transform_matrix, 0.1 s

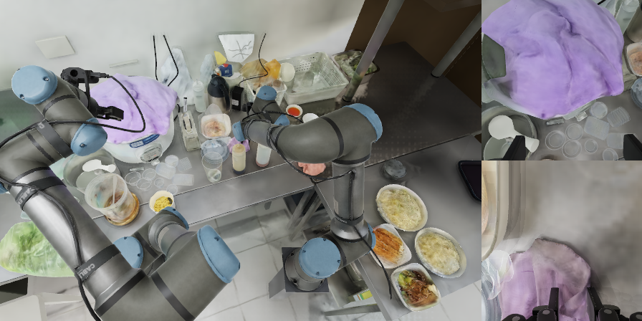R 591 -83 21, -5 25 -97, 20 -94 -26, 28. L 371 373 433, 49 2 -87, 2 -100 -2, 88. Camera -176 -35 1070, 53 -2 -85, 0 -100 2
right matrix: 0.978 0.202 -0.053 0.591 0.209 -0.945 0.254 -0.083 0.001 -0.259 -0.966 0.021; gripper: 0.028
left matrix: 0.869 0.017 0.494 0.371 0.006 -1.000 0.024 0.373 0.494 -0.018 -0.869 0.433; gripper: 0.088

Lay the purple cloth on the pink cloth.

right matrix: 0.978 0.201 -0.055 0.589 0.208 -0.945 0.252 -0.085 -0.002 -0.258 -0.966 0.036; gripper: 0.000
